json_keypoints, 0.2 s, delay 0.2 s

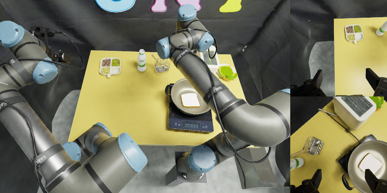R 534 -238 323, 20 -16 -97, -67 -74 -1, 88. L 376 367 418, 48 -1 -88, -1 -100 0, 88. Camera -177 -27 1035, 52 -1 -85, 2 -100 3
{"right": {"points": [510.0, -218.1, 439.1, 569.9, -198.0, 323.8, 497.5, -277.5, 322.4]}, "left": {"points": [318.7, 367.7, 523.8, 375.3, 313.1, 418.4, 376.3, 420.7, 418.1]}}

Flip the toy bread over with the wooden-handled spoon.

{"right": {"points": [597.6, -163.0, 382.9, 646.2, -158.0, 265.1, 570.2, -198.2, 263.5]}}
